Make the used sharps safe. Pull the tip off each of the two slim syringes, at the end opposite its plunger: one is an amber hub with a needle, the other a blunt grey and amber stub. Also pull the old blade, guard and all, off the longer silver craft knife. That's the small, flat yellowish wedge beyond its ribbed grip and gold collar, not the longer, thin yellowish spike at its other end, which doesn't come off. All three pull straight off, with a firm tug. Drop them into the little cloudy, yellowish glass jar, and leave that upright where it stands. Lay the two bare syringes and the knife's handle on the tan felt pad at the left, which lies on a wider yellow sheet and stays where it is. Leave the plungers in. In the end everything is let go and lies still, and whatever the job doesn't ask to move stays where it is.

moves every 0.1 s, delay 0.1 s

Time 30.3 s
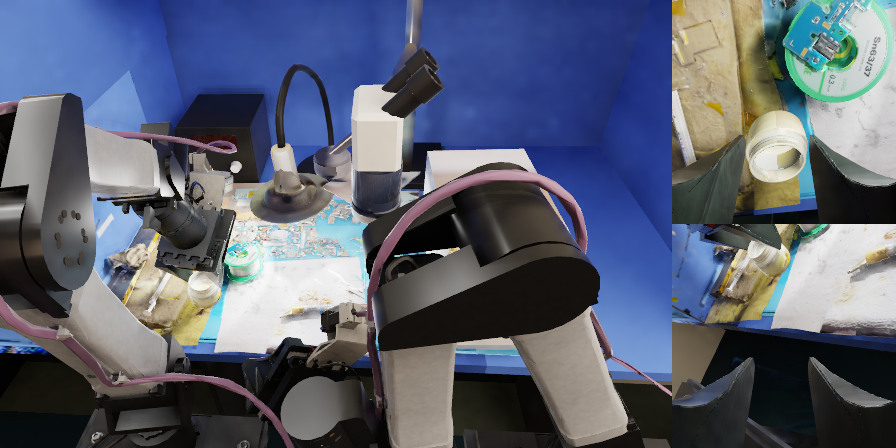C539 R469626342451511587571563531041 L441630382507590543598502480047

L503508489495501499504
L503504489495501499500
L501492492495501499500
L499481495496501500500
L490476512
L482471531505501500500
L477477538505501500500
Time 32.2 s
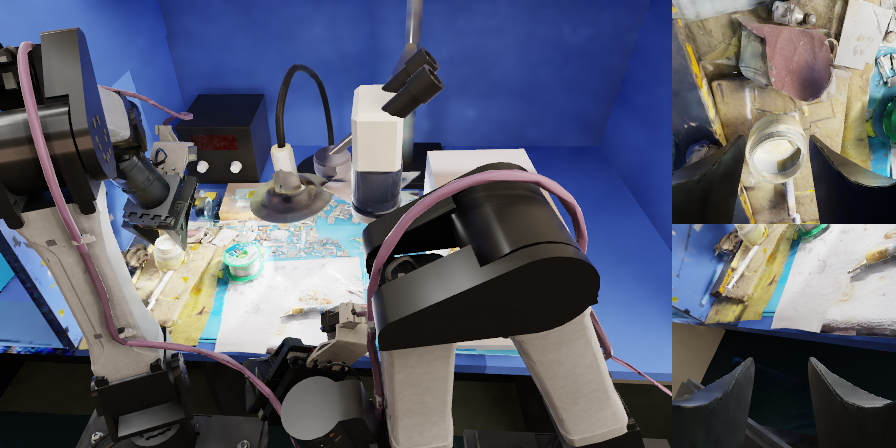C539 R469626342451511587571563531041 L423627401507591540598501480047

L500504502
L500504502
L500504502
L500504502
L500503502
L500498502
L500493502
L500491505502501499500
L499489507506501498500
L499490510509501498500
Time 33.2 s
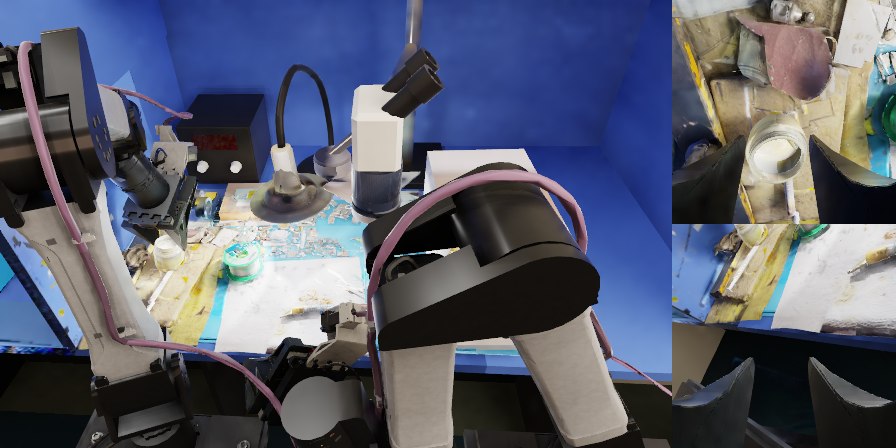C539 R469626342451511587571563531041 L423627401508592539598500480047

L501492511510501498500
L505497505507501498500
L506500500504501497500
L505500499503501498500
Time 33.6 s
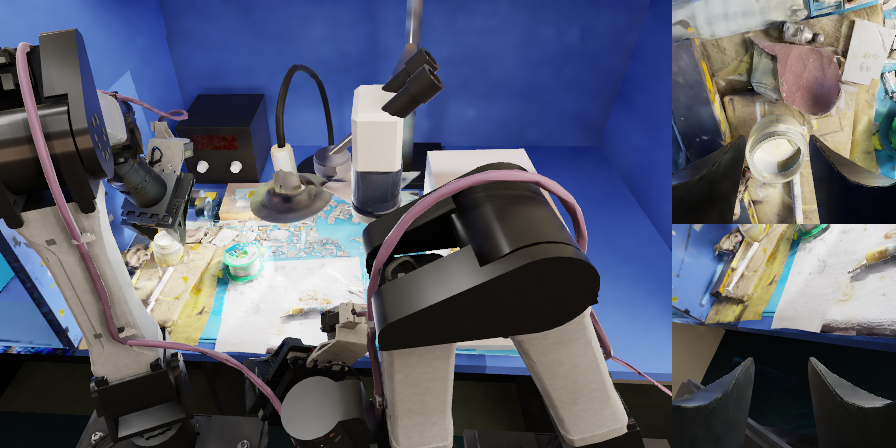C539 R469626342451511587571563531041 L421627404508589546598501480047

L505502498
L505501498
L505501497
L505501497
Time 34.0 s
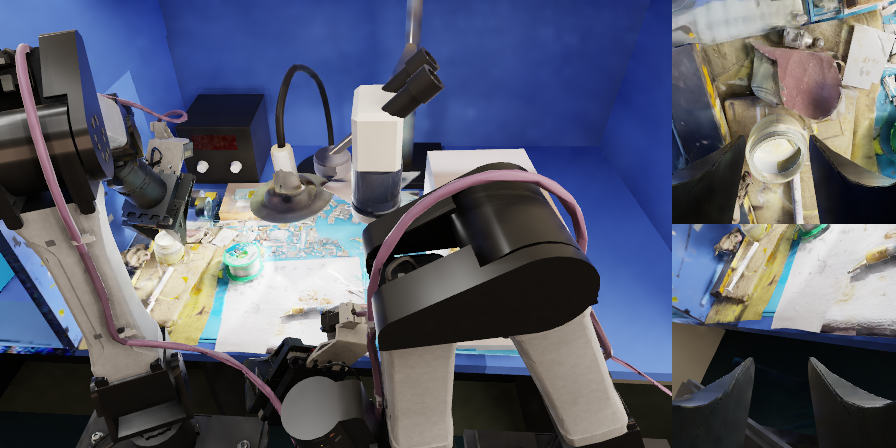C539 R469626342451511587571563531041 L421628404509588548598501480047

L505501497
L505501497
L505501497
L505501497
L504501497
